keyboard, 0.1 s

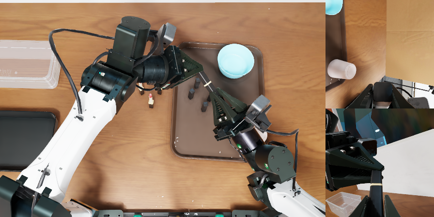R 123 621 254, -57 -30 76, 71 30 64, 14. L 78 600 308, 89 41 21, 43 -90 -3, 14. Camera 908, 0 94 34, 100 0 0

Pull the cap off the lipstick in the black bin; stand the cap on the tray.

R> x14 L> a2 r2 w4 x14
